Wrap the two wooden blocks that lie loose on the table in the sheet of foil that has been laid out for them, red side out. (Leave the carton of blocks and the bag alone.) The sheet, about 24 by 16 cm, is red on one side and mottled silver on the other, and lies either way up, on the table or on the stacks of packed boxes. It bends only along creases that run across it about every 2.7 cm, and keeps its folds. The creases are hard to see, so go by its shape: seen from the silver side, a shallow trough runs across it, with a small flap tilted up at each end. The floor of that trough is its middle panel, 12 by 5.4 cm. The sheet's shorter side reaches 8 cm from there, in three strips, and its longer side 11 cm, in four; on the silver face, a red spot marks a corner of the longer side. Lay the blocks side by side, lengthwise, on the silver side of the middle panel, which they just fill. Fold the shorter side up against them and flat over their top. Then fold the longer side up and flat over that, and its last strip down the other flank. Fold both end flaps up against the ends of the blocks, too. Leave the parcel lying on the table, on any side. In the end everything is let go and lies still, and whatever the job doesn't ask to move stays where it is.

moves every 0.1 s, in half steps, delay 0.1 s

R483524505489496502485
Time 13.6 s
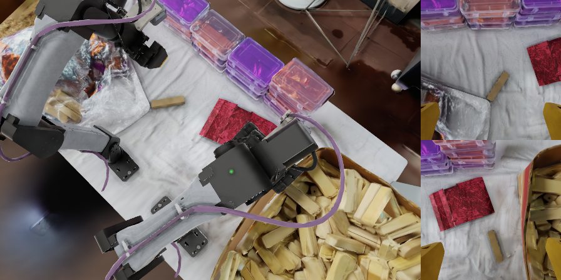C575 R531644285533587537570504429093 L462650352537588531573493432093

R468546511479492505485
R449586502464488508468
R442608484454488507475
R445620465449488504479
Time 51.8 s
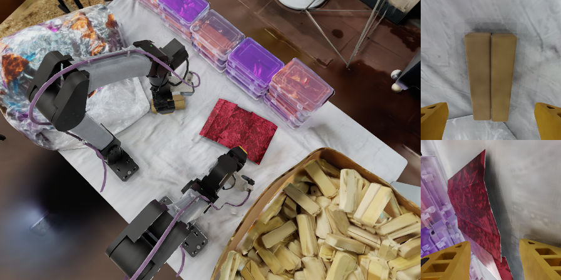C575 R525713297550558564449580467042 L462711342503600498525497403077

R514498529511506498500
R514500527509508497500
R514500525504508499500
R513500520502508500500
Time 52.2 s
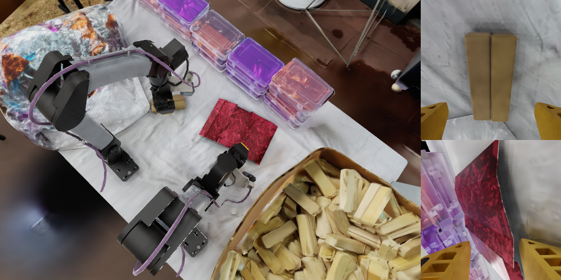C575 R526712301552553567451583472042 L462711342503600498525497403077

R512498516500508502500
R512494514500508502500
R512486514502510500500
R514480514504514499500
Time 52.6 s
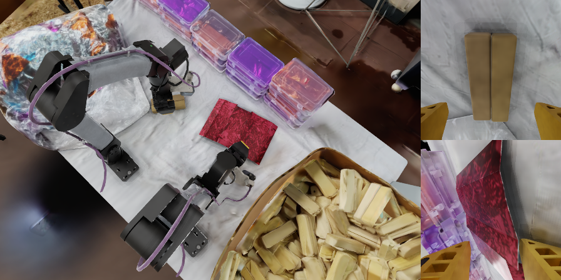C575 R527712301553553566451583473042 L462711342503600498525497403077

R514472516507516497500
R517466517507516497500
R519462517507518495496
R519462517507518495500
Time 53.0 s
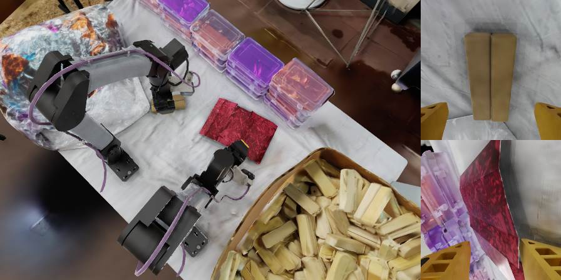C575 R527710302555552565451583476042 L462711342503600498525497403077

R515464517505518497492
R516466515505520497494
R518466515505520495491
R516468515505518495494
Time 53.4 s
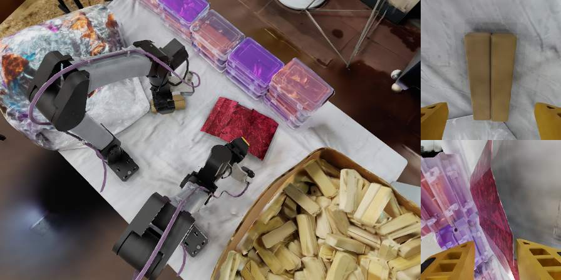C575 R527706304559549564451585480032 L462711342503600498525497403077

R516472513505518495493
R516470515507516495495
R515472517507516495495
R515474517505514497500
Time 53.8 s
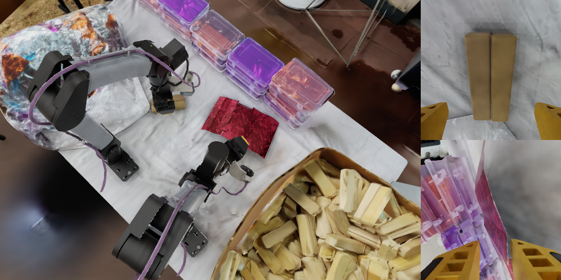C575 R528704305563547561452586483023 L462711342503600498525497403077

R514476514505512497500
R514480512502510498500
R511484510502508498500
R510484512502506498500
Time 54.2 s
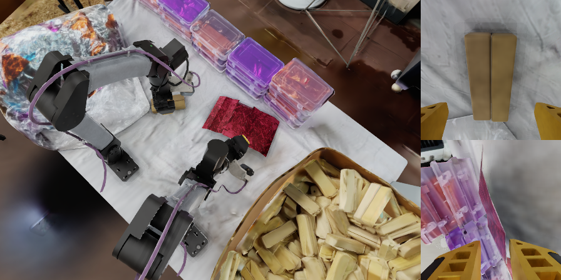C575 R528703305565547560452586484022 L462711342503600498525497403077

R508484511504506499500
R508484511504506499500
R509486510502506498500
R505492505
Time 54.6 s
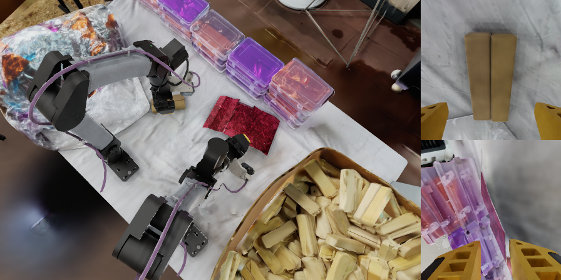C575 R529702306566546560452587486022 L462711342503600498525497403077

hold
R500504498
hold
hold
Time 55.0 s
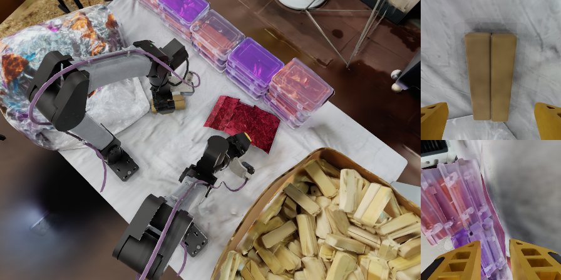C575 R530701306567546558452587487022 L462711342503600498525497403077

hold
R501502504
R505504507500498500500
R508504511502494500500
R512506512504492501500
R514500516506488499500
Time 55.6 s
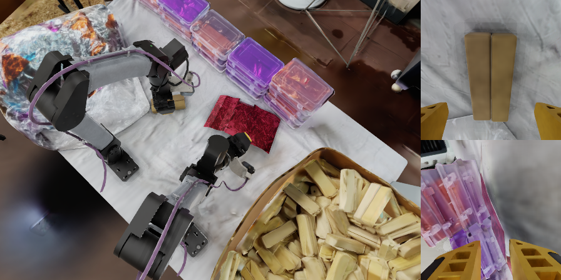C575 R530702307567547558452586486022 L462711342503600498525497403077

R515494521509484497500
R514490525509482495500
R512490524509480495500
R512490524509480495500
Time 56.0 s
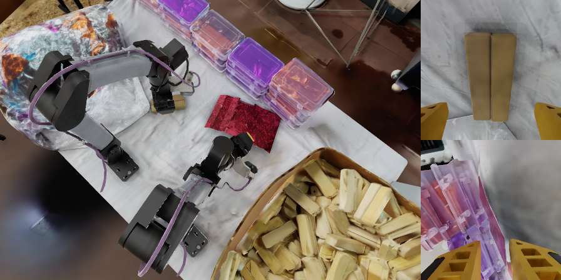C575 R532704307565547560451586486022 L462711342503600498525497403077

R510490524509480495500
R507488521509482495500
R503488519507486495500
R502488514507488495500
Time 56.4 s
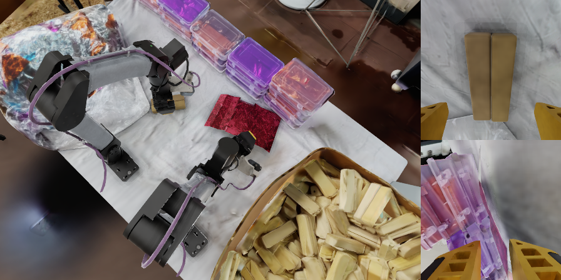C575 R533704309562546564452586485022 L462711342503600498525497403077

R502490512505490495500
R502492511505492495500
R503494509505492495500
R503494507505494497500
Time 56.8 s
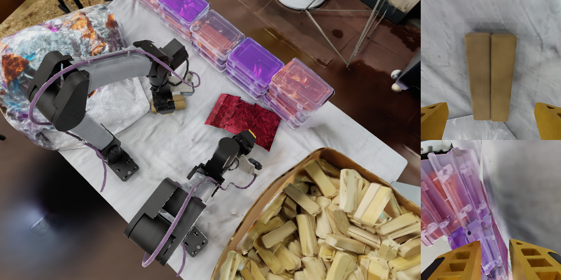C575 R533703310561544566453587485022 L462711342503600498525497403077

R501494504
R500496502
hold
hold
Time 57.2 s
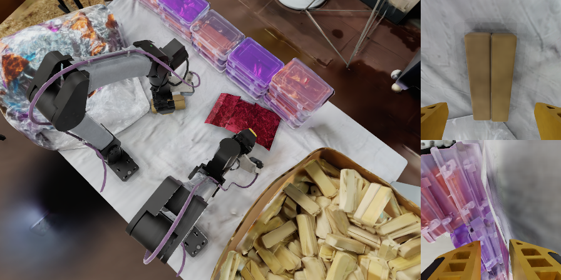C575 R533702311560542568454588486022 L462711342503600498525497403077

R500504498
R500504498
R500504498
R500504498
R500504498
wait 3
R496500497
R494498497
R492496499
R490496498
R490496498
R492496497
R492496497
R492496497
R492496497
R492498497
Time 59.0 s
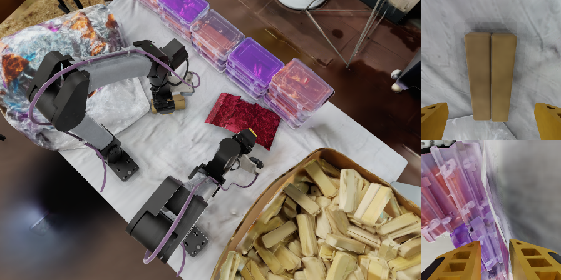C575 R533702311559542569454588486022 L462711342503600498525497403076

R495502495
R495506495
R497508493
R497506495
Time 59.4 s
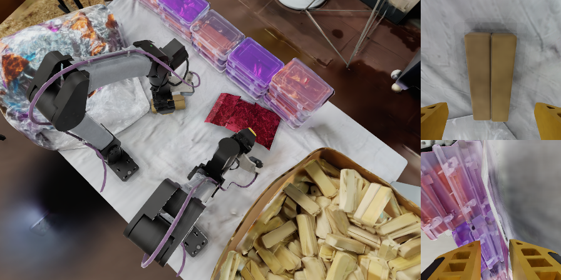C575 R533701311559542569454588486022 L462711342503600498525497403076

R499504496
hold
hold
hold
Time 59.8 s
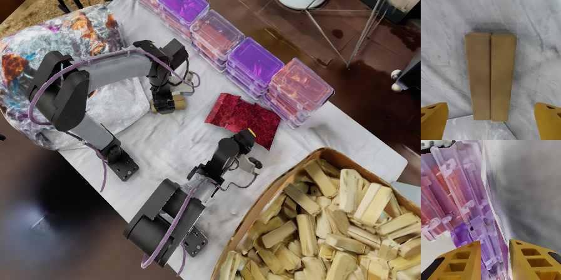C575 R533702310560542568454588486022 L462711342503600498525497403076

R498500502
R495500503
R493502503500500500487
R496504499500500500487
R498502498500500500483
R500500500500500498490
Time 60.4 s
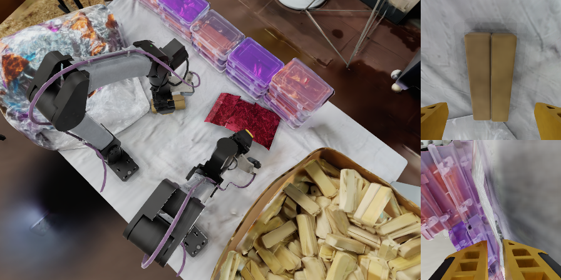C575 R532702311559543568454587485006 L462711342503600498525497403076

hold
hold
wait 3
R497494495
R491492490
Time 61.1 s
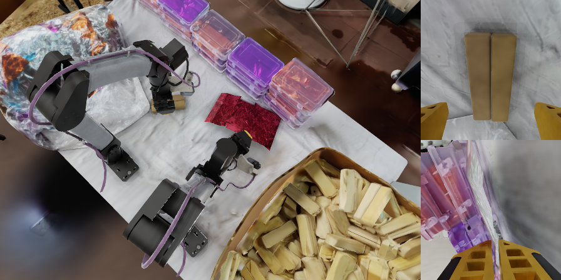C575 R531703310559543568454587485002 L462711342503600498525497403076

R481476481
R472462475
R464452472
R460460471493500505498
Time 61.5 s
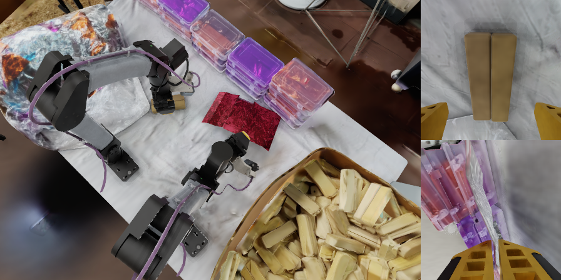C575 R529696308561538570457590489002 L462711342503600498525497403076

R461480475488502510498
R467496480484502512498
R482508487484504512498
R495506493489504508498
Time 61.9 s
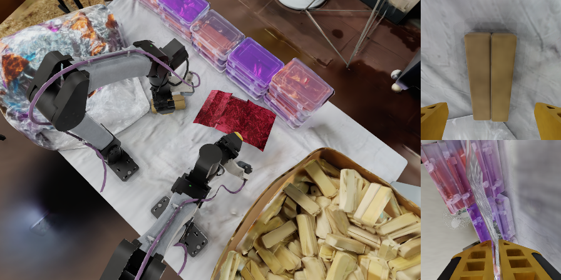C575 R522690305560538571457590488002 L462711342503600498525497403076

R504496499495504505498
R505488505
R505482507
R505480509
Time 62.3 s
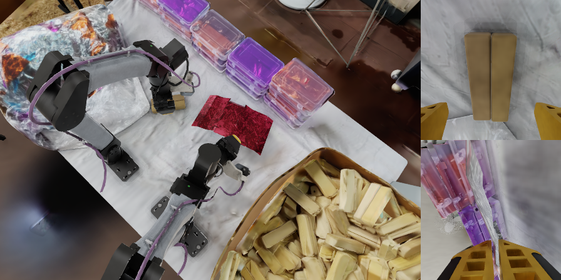C575 R522692304559543568455588484002 L462711342503600498525497403076

R505482507
R503488505
hold
hold
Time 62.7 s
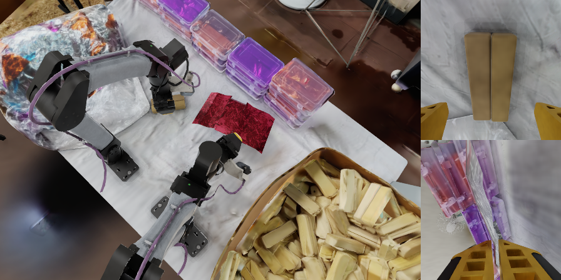C575 R522690305560543568454588485002 L462711342503600498525497403076

hold
R500496502
R500496502
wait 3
R500492500 L500520500
R498484500 L498538502500502500500
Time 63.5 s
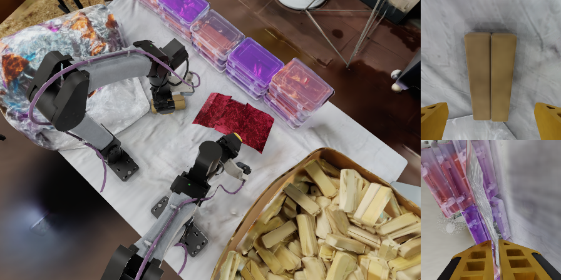C575 R522690305560542568454588485002 L462711342502600497525497403076

R497466495 L499556504
R493452493 L506562511505502497500
R489442490498500500498 L513552518509502493500
R486440486 L516544523510502491500
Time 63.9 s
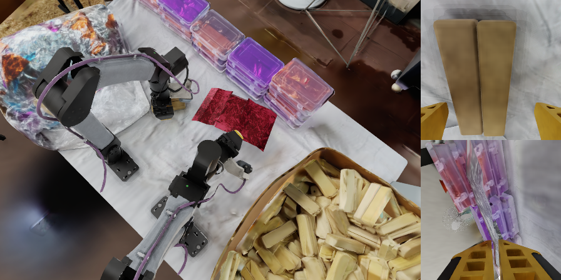C575 R522679305561537570457590490002 L459720339499600493525494403076

R486446484492500501498 L518524523510502491500
R487450480490500500498 L518512523510502491500
R489454482483496491498 L515504521510502491500
R488454484477492482498 L512502516507502493500
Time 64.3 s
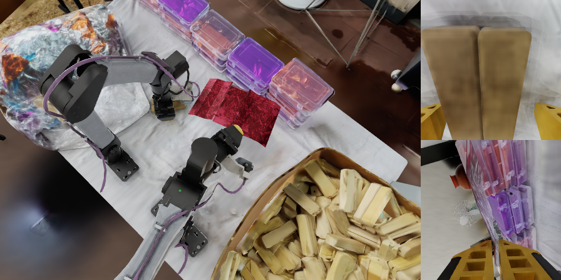C575 R520667304561534571459591492002 L460723340500600495525495403076

R492464489463484464498 L510502514505502495463
R495472491454478450498 L508502513505502495463
R499492492440470435499 L508502511505502497481
R501502494433466424498 L507502509505502497492
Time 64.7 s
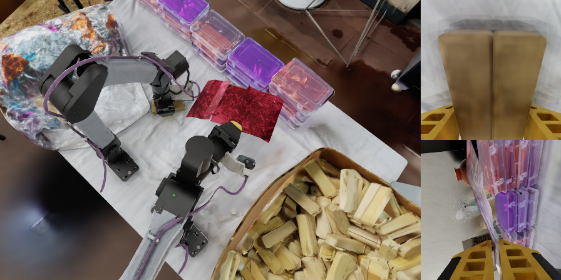C575 R518658303562533572479595475002 L460723341501600496524496403049

R500506498429464417498 L507500507503502496491
R500506498427462413498 L505500507503502496491
R500508502426462411498 L504470513
R497510504426460411499 L501440520502500498490
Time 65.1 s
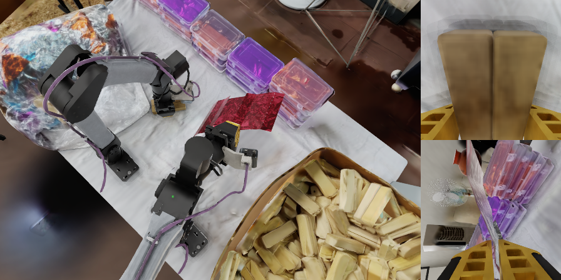C575 R517658303561532572515585450002 L460723341501600496524496403049

R492512511426460411498 L494410546503480496490
R487512516426458411499 L490386563502462498490
R480512525426456411499 L475384575502446498490
R479512529426458409499 L466396573498440502490
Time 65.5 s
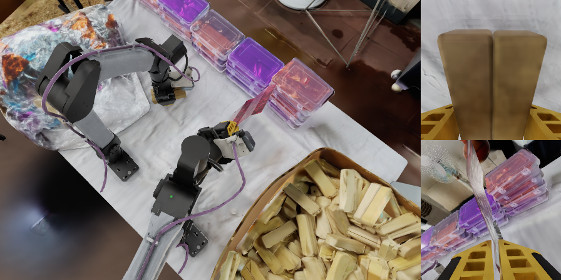C575 R513659305559532574556550434002 L461714351504600500532499405049

R472512536428456407499 L456416572491436505490
R469508539430456407498 L453432575487434506490
R463510540430456405499 L453452573485434506490
R461508540434456406498 L456462570485436506490
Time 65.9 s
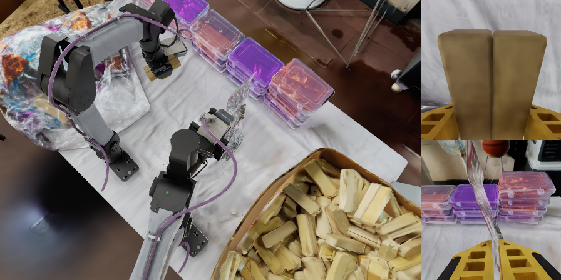C575 R506662310554533577582499443002 L457702368506600504558500419049

R455510537437456404499 L465470553487450504490
R454514535441456403499 L471476542489464504490
R450528534446458408499 L480482513489476504490
R450546532452462413499 L487484496491484503490
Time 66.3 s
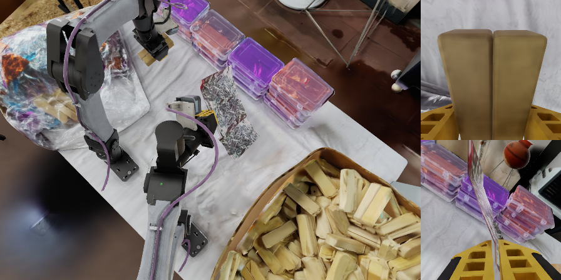C575 R496665314549535580581449473002 L453699381504600504574499433049

R449572528461470427499 L492486485491488503490
R447594526467474440499 L494486487493490503490
R447598524479482458499 L494486487493490503490
R447590524490486472499 L494486489493492503490
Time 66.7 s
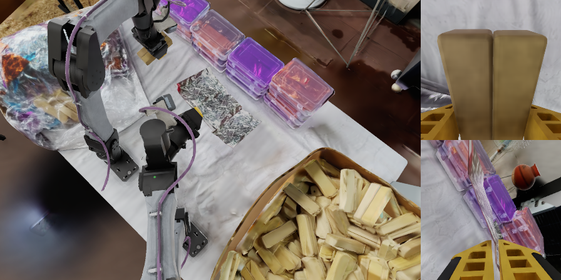C575 R487676318544535583562421500002 L452699381504600502576499435049

R450584522501490482498 L495486491496492501490
R454582519508494489498 L497490493
R461576514509496493498 L499496496
R466570511513498496499
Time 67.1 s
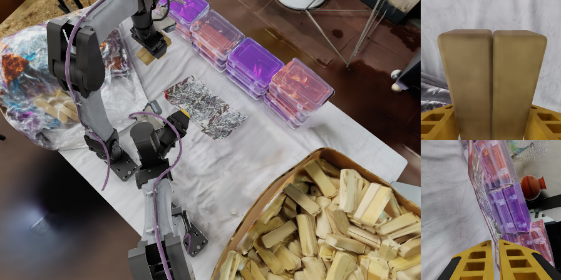C575 R477693321540536585553416511002 L451697379503600500578498438049

R475552504514500498499
R480544499514500500498
R491526494512502502499
R497520491510502502499
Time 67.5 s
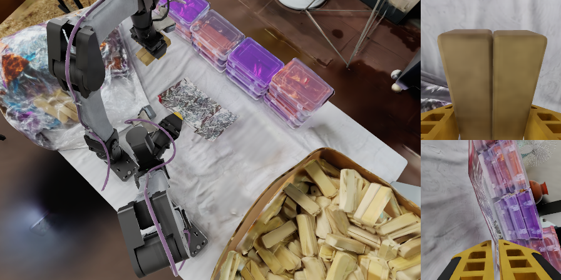C575 R472700323538533586551415509002 L451697379503600500578498438049

R504516488506504501499
R507522485
R509524483
R509526483
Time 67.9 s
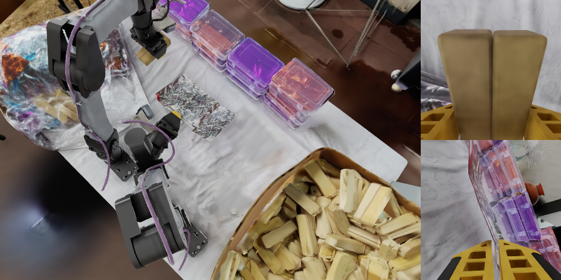C575 R471699324539528588552415504002 L451697379503600500578498438049

R509528481
R509530481494502499499
R507526485
R503514492
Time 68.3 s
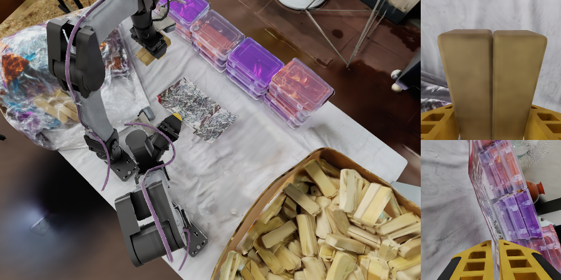C575 R472701323539529587552415505002 L451697379503600500578498438049

hold
hold
hold
hold
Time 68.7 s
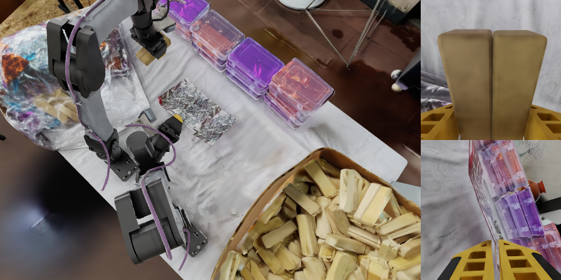C575 R472702322540530587552415505002 L451697379503600500578498438049

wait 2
R500514500
R500524500
R500532500
R500528502
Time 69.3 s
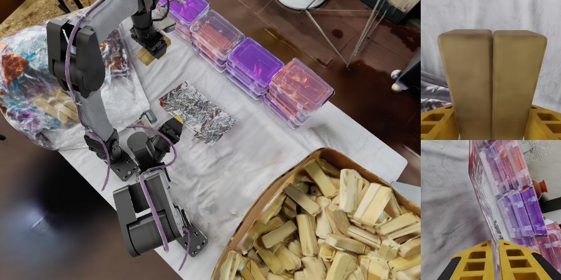C575 R472706322540531586552415507002 L451697379503600500578498438049

R497520504506498501499
R497514506508498503499
R497504506508498503499
R497502504
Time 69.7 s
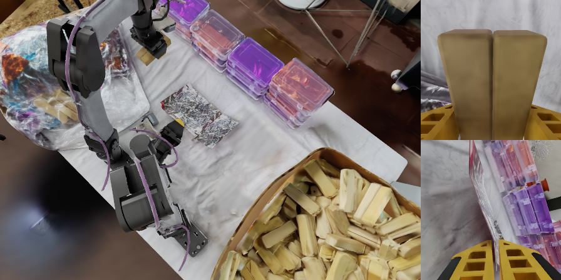C575 R472710322540530586552415506002 L451697379503600500578498438049

R498502502500498502514
R498504502496498501507
R498508500493498503507
R498512500489498504500
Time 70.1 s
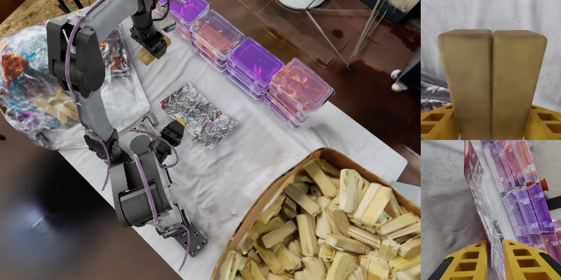C575 R472710322540530586552415505010 L451697379503600500578498438049

R496514499485496506505
R494514499482496509500
R491514503482496511500
R489516506480496513500
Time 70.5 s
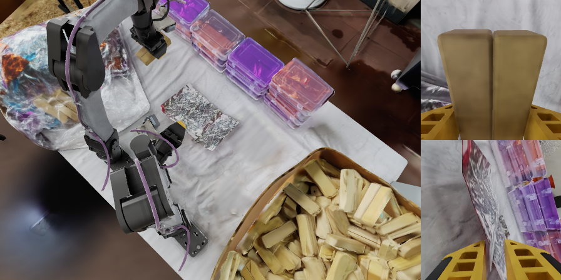C575 R473713320540536584553416510013 L451697379503600500578498438049

R487518508480496513500
R489518508480496513500
R491516507480496513500
R491512507482496513500
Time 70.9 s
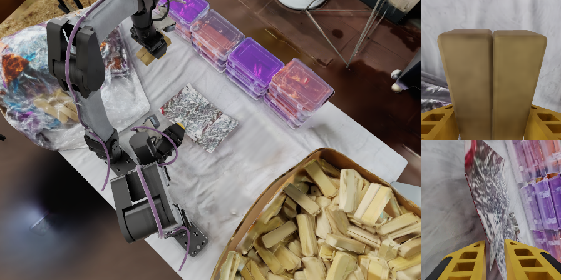C575 R472717318538546580557420519013 L451697379503600500578498438049

R491506507484496514500
R491502507486498512500
R491498505488498510500
R491496505490498511500
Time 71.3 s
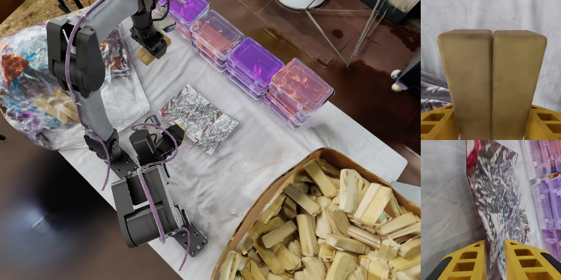C575 R471719317536553576559423525013 L451697379503600500578498438049

R488492502492498509500
R484490501494498509500
R480486499497498508500
R476484496497498508500
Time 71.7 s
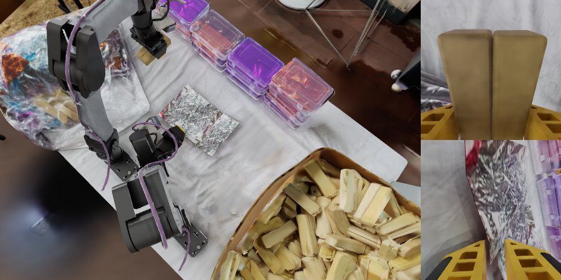C575 R471719315536557574561426527013 L451697379503600500578498438049

R475478494499498506500
R479474494
R486462498
R492454499500502502500
